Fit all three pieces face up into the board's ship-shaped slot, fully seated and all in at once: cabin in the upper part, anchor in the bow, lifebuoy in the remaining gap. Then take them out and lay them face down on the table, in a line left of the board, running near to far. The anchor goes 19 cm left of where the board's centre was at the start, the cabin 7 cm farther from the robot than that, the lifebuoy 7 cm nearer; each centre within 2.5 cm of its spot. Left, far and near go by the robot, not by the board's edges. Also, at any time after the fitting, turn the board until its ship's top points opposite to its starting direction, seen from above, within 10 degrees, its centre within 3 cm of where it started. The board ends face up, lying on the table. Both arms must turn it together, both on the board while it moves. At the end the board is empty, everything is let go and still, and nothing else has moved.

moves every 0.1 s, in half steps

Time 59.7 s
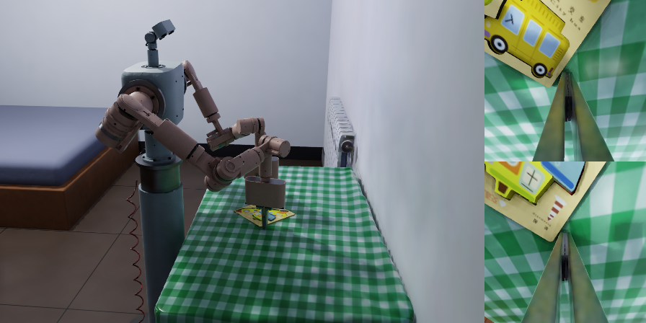C520 R519710659501600500594499467000e478639603 L518711721502600500405501532000e485654778

R494500500 L504500499
R496500501 L504500499
R496500501 L505500497
R494500500 L504498499
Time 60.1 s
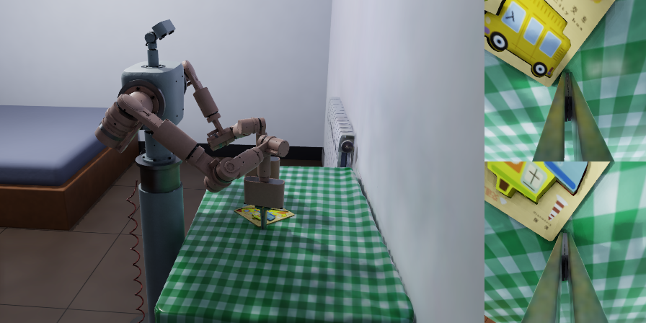C520 R518710659501600500594499467000e478640603 L519711721502600501405501532000e485654778

R494500500 L504498499
R496500501 L504500499500502500500
R496500501 L504500499
R496500501 L505500497
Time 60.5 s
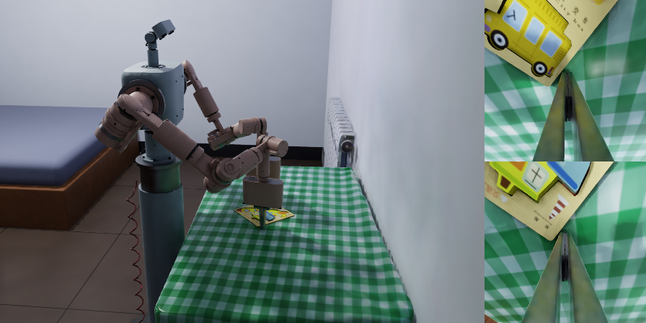C520 R517710659501600500594499467000e477640602 L520711721502600501406501533000e486653777

R494502500 L504500499
R494502500 L504500499
R496500501 L504498499
hold
